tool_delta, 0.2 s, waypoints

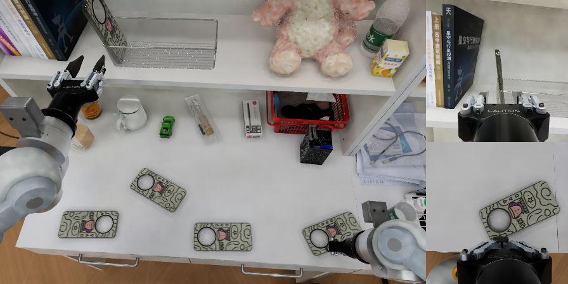R 308 873 153, -13 98 16, 99 14 -7, 0. L -254 487 465, 10 16 98, 99 -10 -9, 47. Camera 922, 0 88 48, 100 0 0

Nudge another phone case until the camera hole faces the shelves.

R500500500 L498501483497495504541
